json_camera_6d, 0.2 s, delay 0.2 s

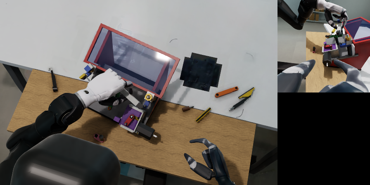R 145 164 1129, -84 -31 45, 44 -86 24, 34, tips 2 88 169, 1 141 182, -12 97 120, -32 101 120, -51 103 119. L -30 9 1213, 53 29 80, 63 -76 -14, 14, tips -13 112 155, -13 154 160, 5 116 106, 20 117 104, 41 119 105. Camera 1315, 0 -41 -91
{"right": {"position": [0.145, 0.164, 1.129], "rotation": [-0.312, -0.398, -0.862, 0.441, -0.865, 0.240], "gripper": 0.034, "thumb": [0.002, 0.088, 0.169], "index": [0.001, 0.141, 0.182], "middle": [-0.012, 0.097, 0.120], "ring": [-0.032, 0.101, 0.120], "little": [-0.051, 0.103, 0.119]}, "left": {"position": [-0.030, 0.009, 1.213], "rotation": [-0.566, -0.578, 0.588, 0.633, -0.761, -0.139], "gripper": 0.014, "thumb": [-0.013, 0.112, 0.155], "index": [-0.013, 0.154, 0.160], "middle": [0.005, 0.116, 0.106], "ring": [0.020, 0.117, 0.104], "little": [0.041, 0.119, 0.105]}}

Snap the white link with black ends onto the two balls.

{"right": {"position": [0.184, 0.180, 1.127], "rotation": [-0.555, -0.281, -0.783, 0.438, -0.899, 0.013], "gripper": 0.040, "thumb": [0.002, 0.088, 0.169], "index": [0.001, 0.141, 0.182], "middle": [-0.012, 0.097, 0.120], "ring": [-0.032, 0.101, 0.120], "little": [-0.051, 0.103, 0.119]}, "left": {"position": [-0.024, 0.012, 1.242], "rotation": [-0.589, -0.474, 0.655, 0.561, -0.823, -0.091], "gripper": 0.000, "thumb": [-0.013, 0.111, 0.155], "index": [-0.013, 0.154, 0.160], "middle": [0.005, 0.116, 0.106], "ring": [0.020, 0.117, 0.104], "little": [0.041, 0.119, 0.105]}}
